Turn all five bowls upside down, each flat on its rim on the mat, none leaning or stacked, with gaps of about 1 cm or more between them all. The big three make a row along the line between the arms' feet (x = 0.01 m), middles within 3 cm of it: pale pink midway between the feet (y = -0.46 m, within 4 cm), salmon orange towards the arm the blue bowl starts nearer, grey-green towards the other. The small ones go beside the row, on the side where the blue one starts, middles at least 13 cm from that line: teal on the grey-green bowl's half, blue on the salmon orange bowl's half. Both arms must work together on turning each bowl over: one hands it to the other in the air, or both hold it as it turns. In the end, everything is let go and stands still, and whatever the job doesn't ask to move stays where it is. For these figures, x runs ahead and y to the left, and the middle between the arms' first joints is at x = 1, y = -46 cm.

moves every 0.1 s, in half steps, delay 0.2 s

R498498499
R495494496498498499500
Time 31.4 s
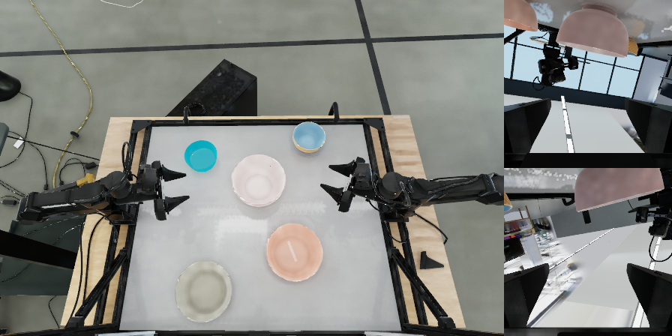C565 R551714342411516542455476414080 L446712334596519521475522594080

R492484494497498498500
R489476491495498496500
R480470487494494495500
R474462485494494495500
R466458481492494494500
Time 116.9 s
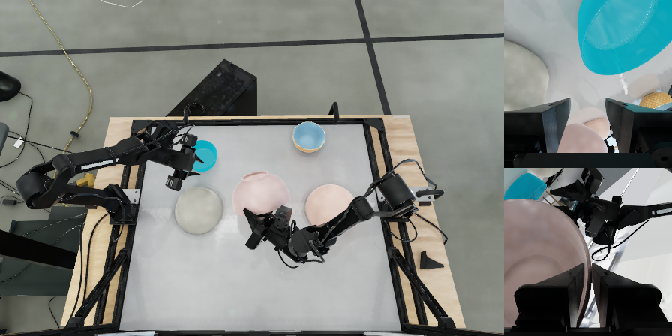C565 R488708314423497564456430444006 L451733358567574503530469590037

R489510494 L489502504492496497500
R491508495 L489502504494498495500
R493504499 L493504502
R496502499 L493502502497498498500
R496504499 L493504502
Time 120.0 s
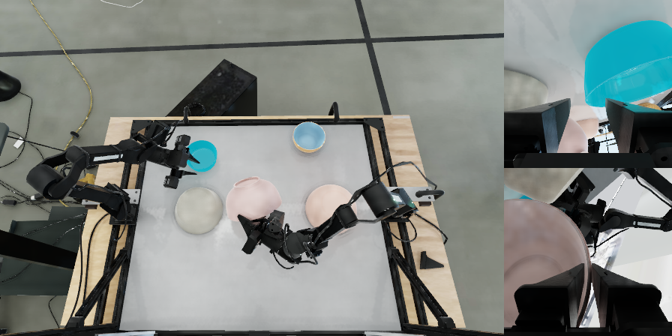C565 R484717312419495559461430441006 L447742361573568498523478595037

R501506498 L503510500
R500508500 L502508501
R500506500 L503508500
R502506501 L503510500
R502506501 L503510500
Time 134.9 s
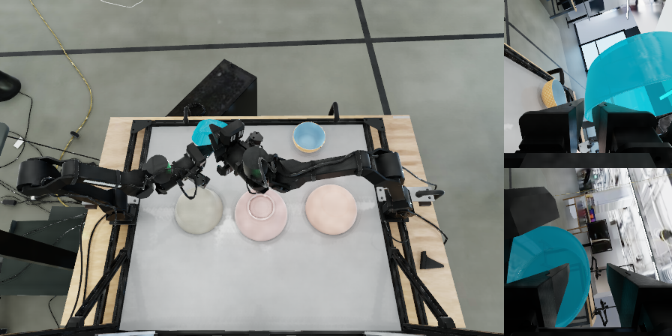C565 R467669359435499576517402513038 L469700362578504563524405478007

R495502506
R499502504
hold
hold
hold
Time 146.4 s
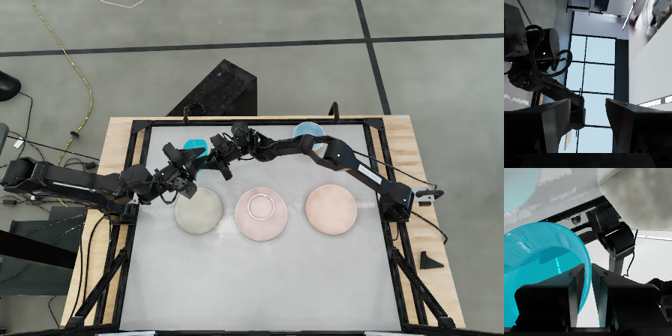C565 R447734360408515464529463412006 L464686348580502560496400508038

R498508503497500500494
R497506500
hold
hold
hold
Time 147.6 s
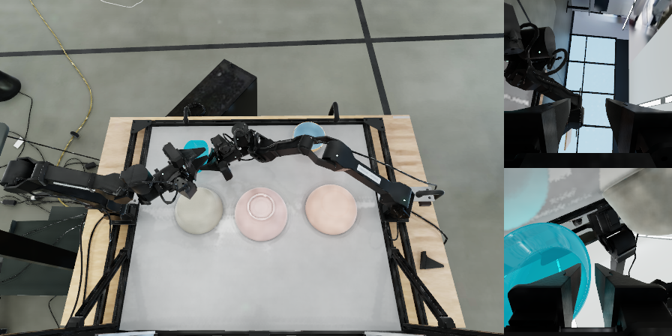C565 R449736361408515464529463412033 L464686348580502560496400508038

R527504511504500501523
R529504512504500501511
R525500510
R524506508508498499500
R524514508517498498500
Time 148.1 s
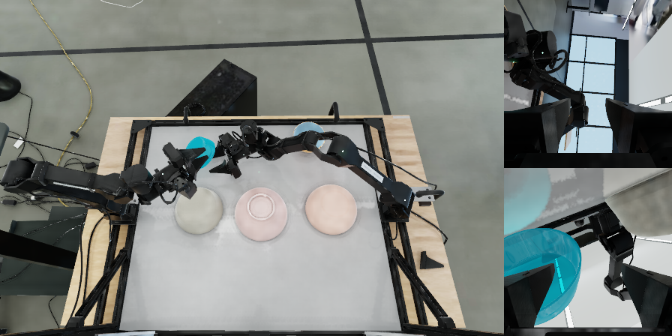C565 R456737364408515464529466411069 L464686348580502560496400508038

R518522509525496494500
R513526505529496492500
R509522505525496491500
R509522507526496490500
R511524506527494488500
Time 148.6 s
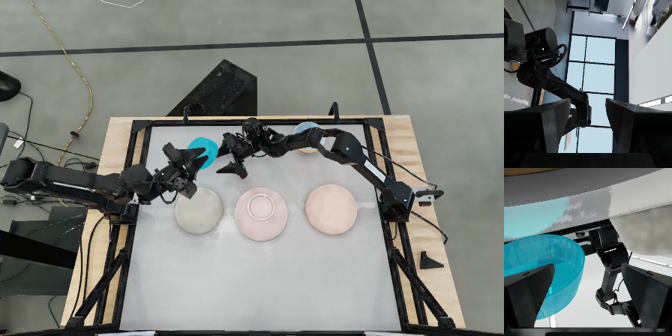C565 R460742365410526465531483407069 L464686348580502560496400508038

R508518506522494492500
R509516507520494490500
R509516507523494487500
R519514512521496483500
R523508513512498481500
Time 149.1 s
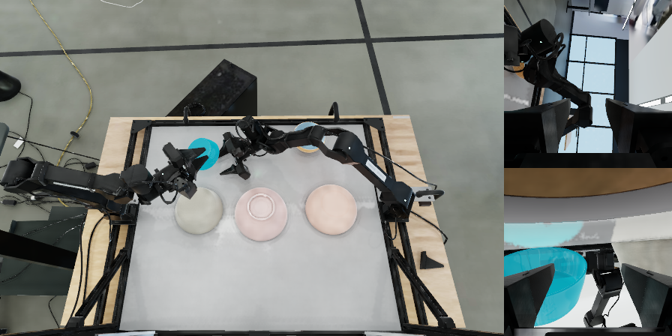C565 R462748366416542466536498407069 L464686348580502560496400508038

R526502515509500482500
R520502513508500486500
R520498510510500480500
R520496510512500471500
R519484508509500479500
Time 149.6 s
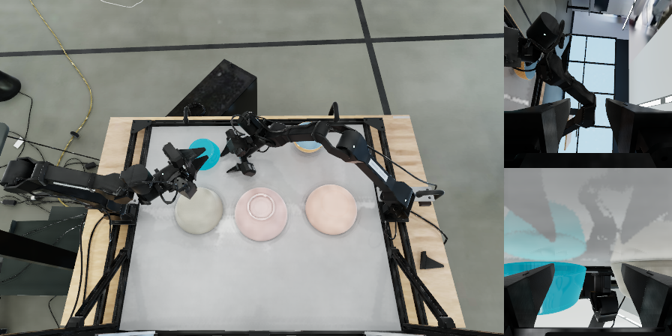C565 R468749370423557470536500407069 L464686348580502560496400508038

R517478508503500492500
R515474504
R516474505
R516476505
R515474507
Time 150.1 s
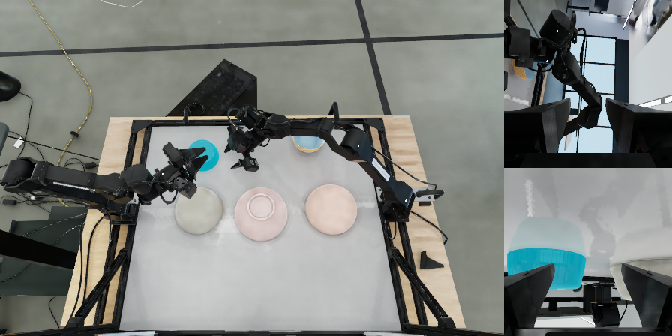C565 R472744372429565473537500407069 L464686348580502560496400508038

R516476505
R515480504
R507488501
hold
hold
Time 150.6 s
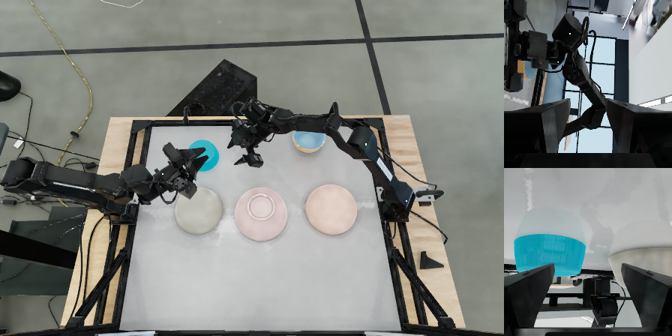C565 R475739373429565473537500407069 L464686348580502560496400508038

hold
R503498502500502497500
R513494510499510494500
R524486521498522493500
R539482531496534489500
R554478538494542488500
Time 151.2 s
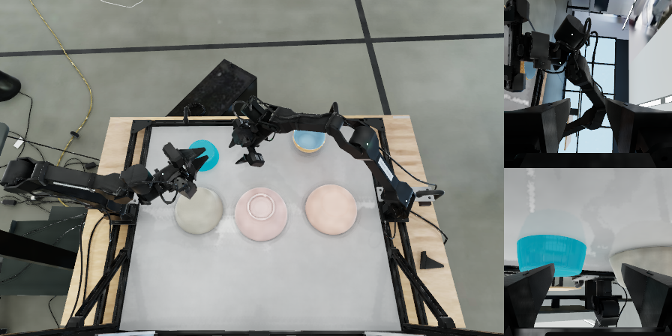C565 R478738374430567477531499405069 L464686348580502560496400508038

R568472543494550488500
R582474544493558487500
R595472544491566488500
R606474543492570491500
R618476541494574495500
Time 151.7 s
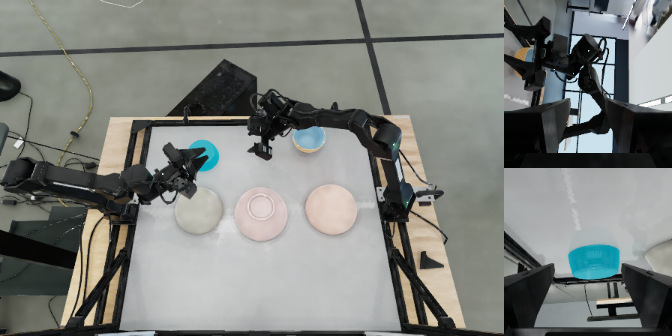C565 R495731384434575504486493401069 L464686348580502560496400508038

R627480536495578496500
R632482529497578500500
R636486525498578506500
R632488517500574510500
R628494511501570511500
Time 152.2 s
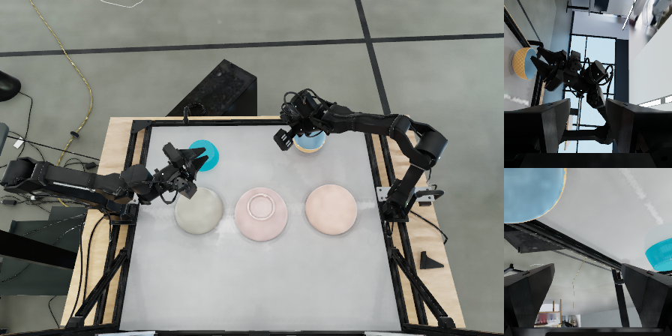C565 R527726393451576541428490431069 L464686348580502560496400508038

R620498505504564511500
R608502501504558511500
R592502499506550512500
R574502497506540512500
R556502496505530509500
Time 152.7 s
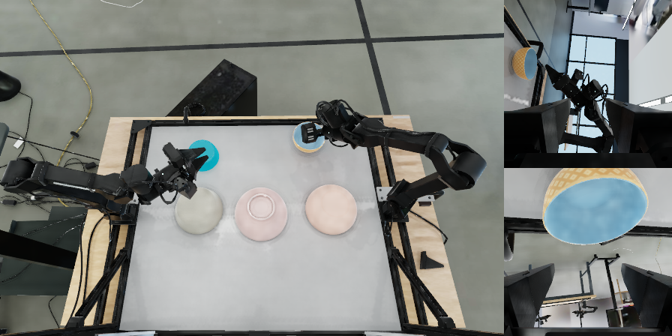C565 R555725395472571565404483478069 L464686348580502560496400508038

R534502499503518505500
R513500500502506501500
hold
hold
hold
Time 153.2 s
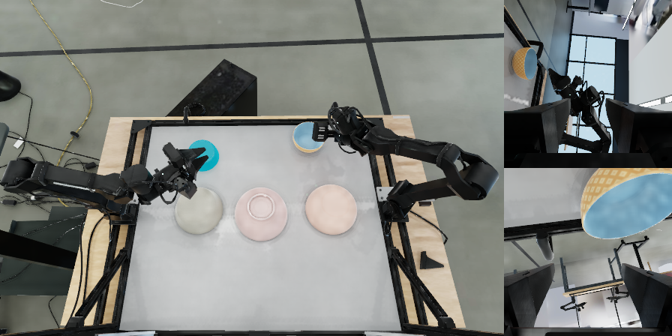C565 R563725394479568570403480491069 L464686348580502560496400508038

hold
R499512502500500500469
R498524503500500500469
R498530503500500500479
R499530504500500500495
R499530504
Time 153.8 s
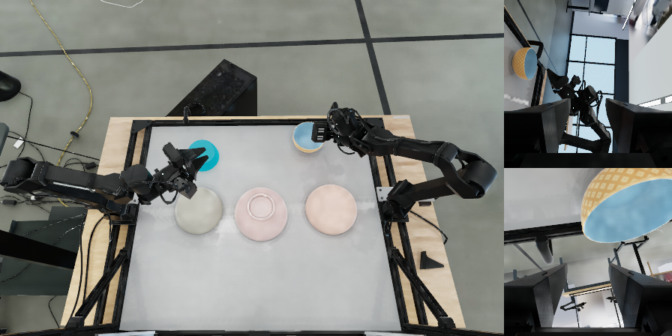C565 R562728395479568570403479491038 L464686348580502560496400508038

R499526504
R499524502
R499522502
R499520502
R499516502
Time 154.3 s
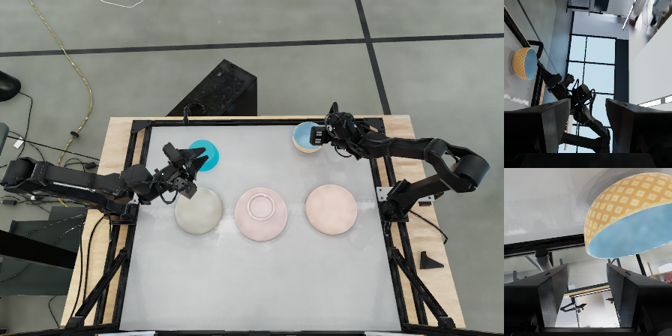C565 R562735396479568570403480491038 L464686348580502560496400508038

R498514503
R499514504
R499512504
R499512502
R498512503
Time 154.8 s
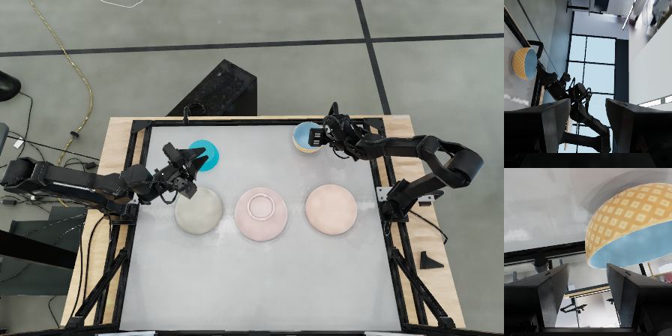C565 R561738397479568570403479491038 L464686348580502560496400508038

R498510503
R498508503
R500510503
R499510502
R499510502
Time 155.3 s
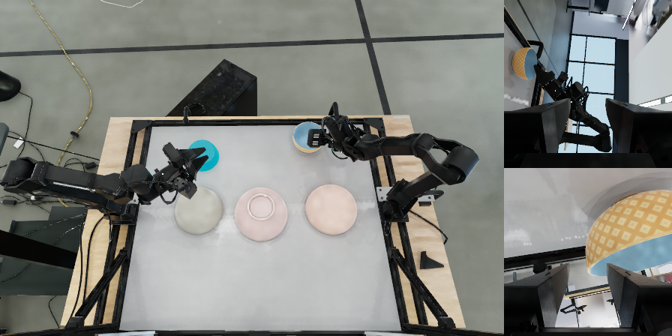C565 R561740397479568570403480491038 L464686348580502560496400508038

R499510502
R500510503
R498510503
R498510503
R499508502
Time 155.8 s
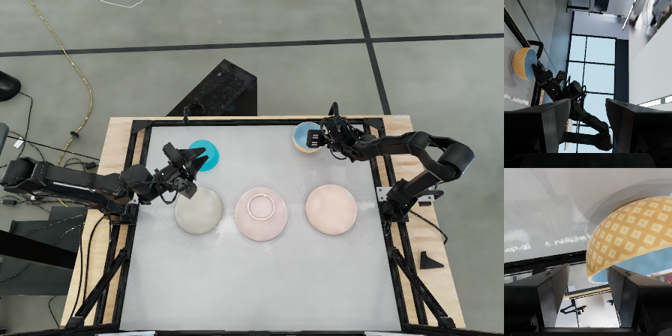C565 R561743398479568570403480491038 L464686348580502560496400508038

hold
hold
hold
hold
R500500500500500500462
R500500500498500499462
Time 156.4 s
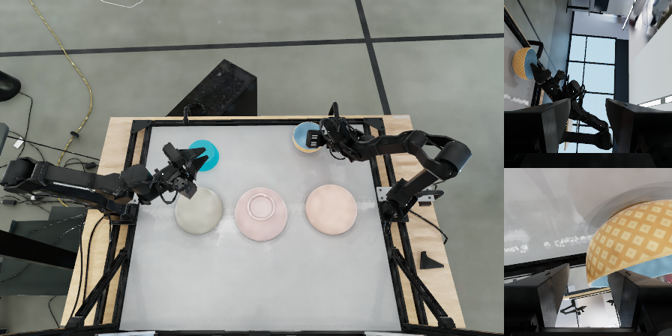C565 R560743398479568570403479491038 L464686348580502560496400508038

R500500500498500499475
R500500500500500500493
R500500500500500500493
R500500500500500500493
hold
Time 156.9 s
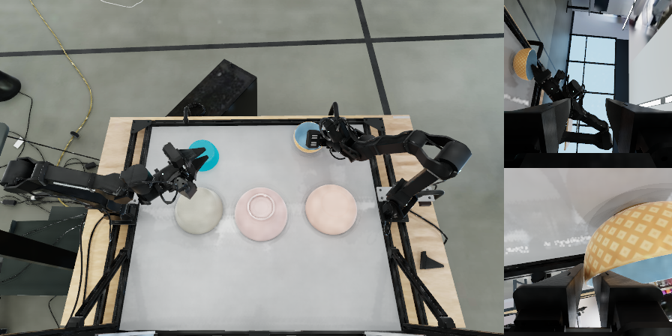C565 R560743398479568570403480491008 L464686348580502560496400508038

hold
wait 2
R500488500
R500476500
R500468500
R500468500
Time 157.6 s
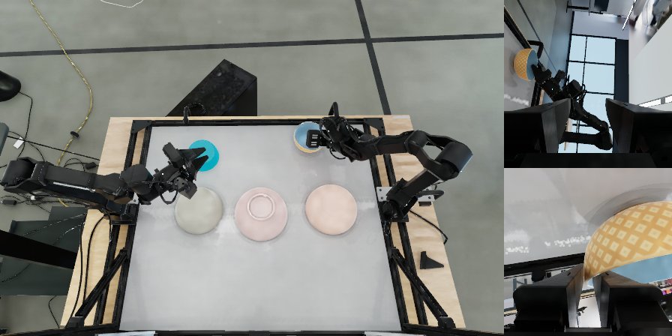C565 R560742398479569570402480491008 L464686348580502560496400508038

R499468502
R499468502
R500468500
R500474500
R500484500
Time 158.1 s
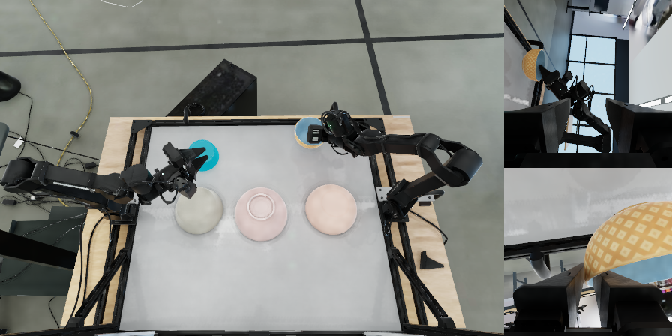C565 R560734398479569570402480491008 L464686348580502560496400508038

R499494502
hold
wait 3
R492490497507494498493 L509504505486500492500
R485482493511488496493 L519508508472500483500
R488486496508490496493 L515506507480500487500
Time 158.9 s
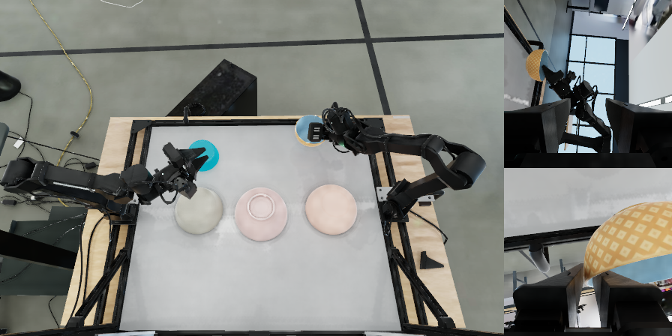C565 R560732398479568570403480490008 L464686349580502560495401510038

R490484497510490497493 L516506505480500487500
R487480495512488497493 L519508508472500483500
R490484497510492497493 L513508505477500487500
R488486496509492495493 L515506504477500487500
R485480493512488494493 L521512506474500485500
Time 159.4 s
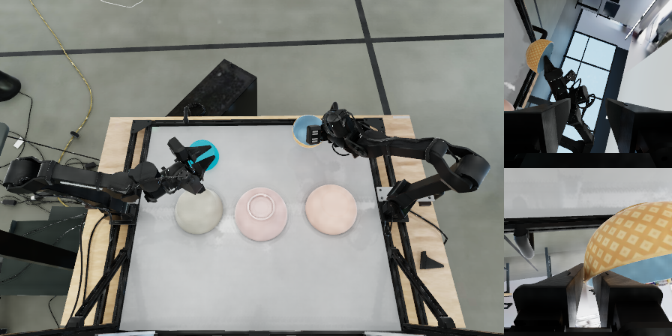C565 R556727397473562574404485477008 L469688350580504560481407532038

R488484496510490497493 L515506507477498487500
R490484497510492497493 L515508507477498487500
R487482495511490496493 L519508508472498483500
R490484497510492497493 L513508505480498487500
R490484497511492496493 L515508504477500487500
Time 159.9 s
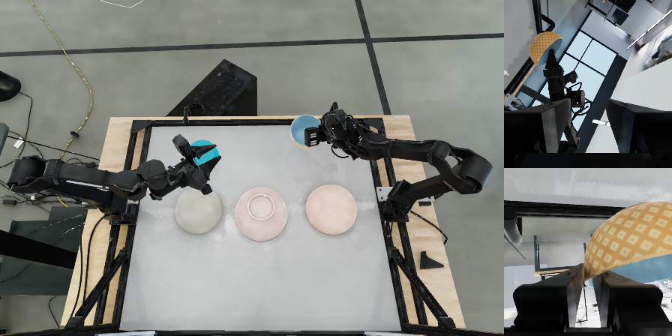C565 R553723396469556577405491469008 L473690352580507560470419550038

R487480495514490495493 L519510508471498485500
R490484497510492497493 L515506507479498488500
R491486495508492496493 L515506507480498487500
R487482495511492496493 L519510508472498483500
R488484496510494497493 L515508504477498487500
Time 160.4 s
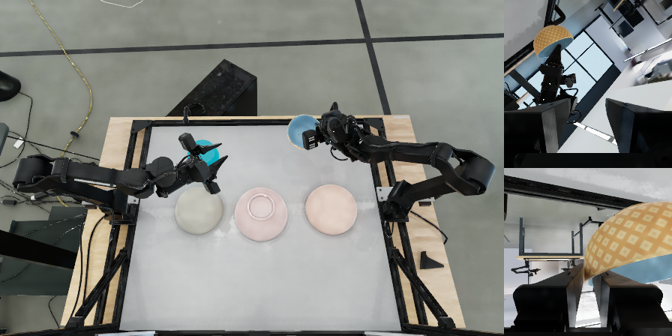C565 R550720395465551578408497461008 L477691353580510559462432563038

R490484497511494496493 L515506504477498487500
R487482495514490495493 L519510508473496486500
R488484496510492497493 L515506507479496488500
R491486495511494496493 L515508507479498488500
R487480495514492495493 L519510508471498485500
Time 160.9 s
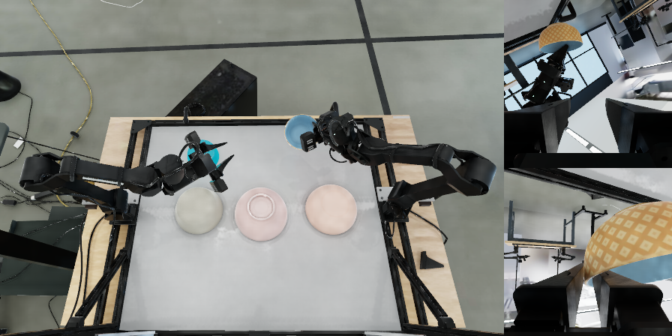C565 R546715393460544580412505453008 L481693355580513559452454575038

R488484496510494497493 L513506505477496487500
R490484497510494497493 L513506505477496487500
R487480495514492495493 L519510508474496485500
R488484496511494496493 L515506507479496488500
R488484496511494496493 L513508505479496488500
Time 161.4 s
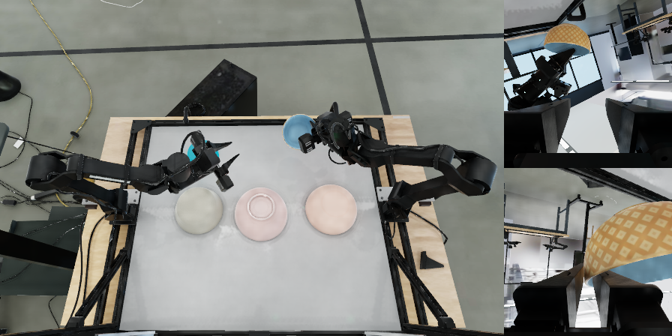C565 R543711392457538582415512449008 L485695357580516558446477581038

R487480495514492495493 L518510506471494485500
R490486497510494497493 L513508505477496487500
R491484495511494496493 L515506507479496488500
R487482495514494495493 L519508508474494485500
R488486496511496499493 L515506504479496488500
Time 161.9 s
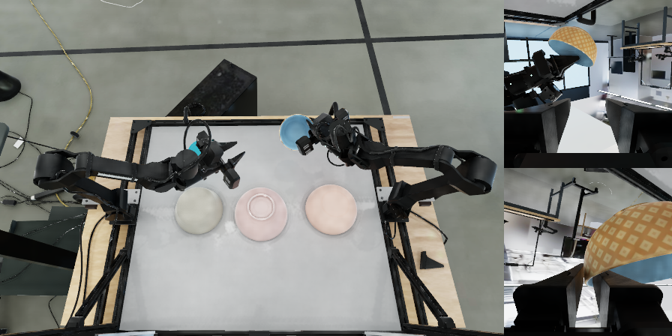C565 R540708391453532582418520446008 L488696358579519558442497581038

R490484497512496497493 L513508505479496488500
R487482495514494495493 L519510508471494485500
R489486494511494496493 L515508507477494487500
R491484495512494497493 L515508507479494488500
R488482496515494494493 L519508508473494486500
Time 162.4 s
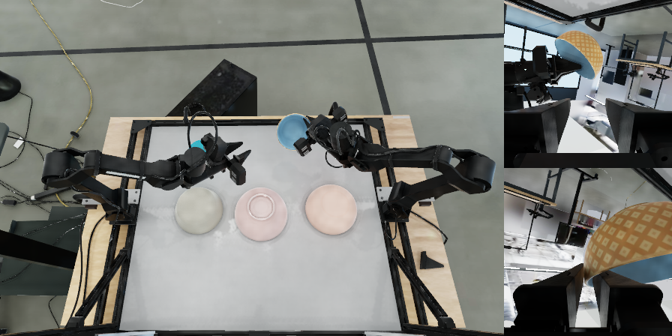C565 R537703389449524583423530444008 L492698360579522557439524575038

R488484496511496496493 L513508505479496488500
R488486496511496496493 L513506505479494488500
R485480493517494495493 L518512506473492486500
R491484495512496497493 L513508505479494488500
R491486495514496495493 L513508505479494488500
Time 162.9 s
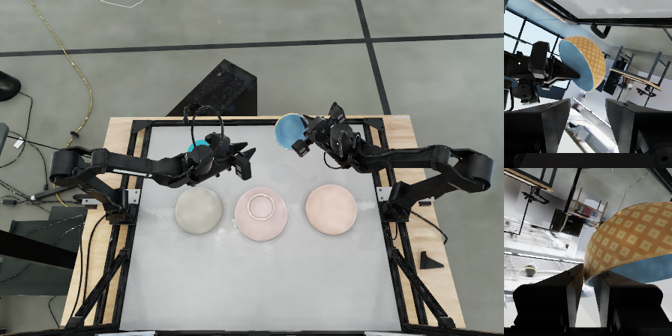C565 R534699388446517583427539444008 L496700361578525557439545565038

R487482495517494495493 L519508508473492486500
R491486495514496495493 L515506504477494487500
R491486495512496497493 L512508507479494488500
R488484496514496495493 L517508508474492487500
R489486494514496495493 L515508504477492490500
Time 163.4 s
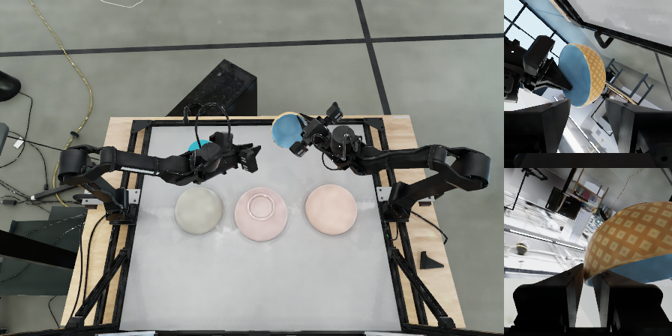C565 R531696387443509582430547446008 L500702363578527556441561553038

R489486494514498495493 L512506504480494490500
R489486494514498495493 L513508505480494490500
R489484494515496494493 L516510505477492487500
R494492498510498497493 L510506503488494493500
R496490499508498499493 L508504503489496494500
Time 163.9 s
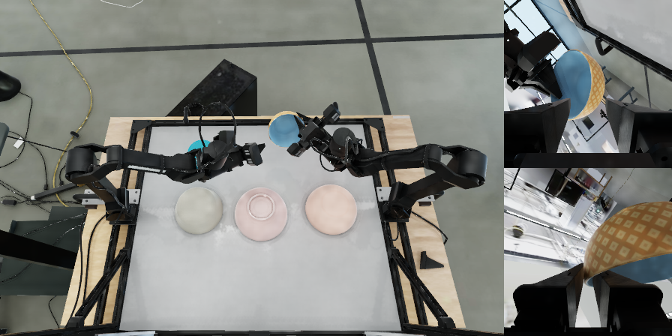C565 R528692385441502581435558451008 L503704365577531556445576534038

R492490497510498497493 L509504505485496493500
R491490495511498496493 L511504506483494492500
R492490497511498496493 L509506505485494493500
R494490498507498498493 L506504505489496494500
R497494498507500498493 L505506504489496494500
